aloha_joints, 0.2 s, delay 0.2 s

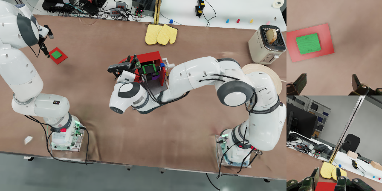R joints 60 40 30 -88 -100 82 98, 346 134 316, 99 -10 -12, -3 -89 45, 33. L joints -2 13 27 -125 -5 133 80, 472 771 127, -10 2 -99, -76 -65 7, 85. Camera -283 28 1110, 44 3 -90, 9 -100 1
[-0.032, 0.229, 0.471, -2.184, -0.087, 2.324, 1.389, 1.00, 1.053, 0.691, 0.523, -1.540, -1.746, 1.437, 1.712, 0.39]

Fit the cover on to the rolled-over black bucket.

[0.058, 0.393, 0.433, -2.084, -0.279, 2.444, 1.401, 1.00, 1.129, 0.731, 0.471, -1.535, -1.914, 1.392, 1.905, 0.39]
